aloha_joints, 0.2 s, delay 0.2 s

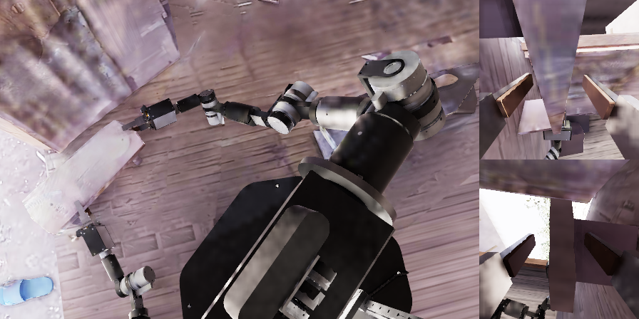R joints 133 -94 -87 -8 107 69 -51, 631 -92 132, 44 89 7, 14 1 -99, 61. L joints -83 -94 123 -76 -17 -27 -63, 587 188 130, 90 -41 12, -14 -1 99, 62. Camera 90 16 1359, 14 -20 -97, -80 -59 0
[-1.449, -1.640, 2.151, -1.319, -0.291, -0.473, -1.107, 0.83, 2.314, -1.640, -1.523, -0.147, 1.875, 1.212, -0.899, 0.83]

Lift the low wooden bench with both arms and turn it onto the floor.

[-1.474, -1.660, 2.138, -1.280, -0.258, -0.485, -1.132, 0.63, 2.340, -1.653, -1.520, -0.104, 1.880, 1.203, -0.921, 0.70]
